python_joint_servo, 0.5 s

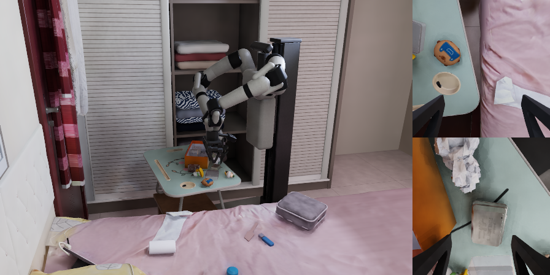R joints -62 17 -97 -100 -63 -47 -62, 244 5 55, 7 -15 -99, -75 65 -15, 61. L joints -80 59 -89 -96 -56 -55 -32, 356 238 183, 1 0 -100, 14 99 0, 79. Camera 927 1695 851, -33 -88 -34, -94 35 0
right.servo_j([-1.082, 0.304, -1.688, -1.752, -1.092, -0.821, -1.075])
right.gripper.move(0.061)
left.servo_j([-1.395, 1.026, -1.558, -1.669, -0.981, -0.960, -0.553])
left.gripper.move(0.079)

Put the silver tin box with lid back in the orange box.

right.servo_j([-1.006, 0.274, -1.698, -1.676, -1.162, -0.808, -1.035])
right.gripper.move(0.062)
left.gripper.move(0.080)
